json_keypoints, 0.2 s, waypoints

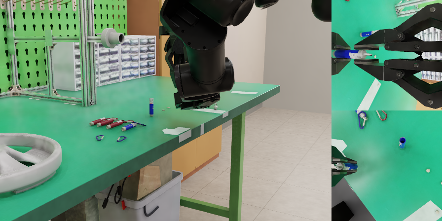R 409 69 119, -1 3 -100, -63 -78 -2, 12. L 407 71 60, 72 -58 -38, -63 -78 0, 13. Camera -173 1087 297, 51 -83 -22, -85 -53 0
{"right": {"points": [410.0, 64.9, 239.2, 418.7, 81.5, 119.6, 398.5, 56.5, 119.0]}, "left": {"points": [320.3, 141.4, 105.8, 396.2, 58.6, 60.4, 416.9, 84.1, 60.5]}}

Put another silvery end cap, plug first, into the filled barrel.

{"right": {"points": [410.1, 64.1, 239.8, 414.6, 75.4, 120.0, 402.0, 59.9, 119.7]}, "left": {"points": [320.1, 141.4, 106.9, 400.1, 63.3, 62.3, 412.8, 78.8, 62.3]}}
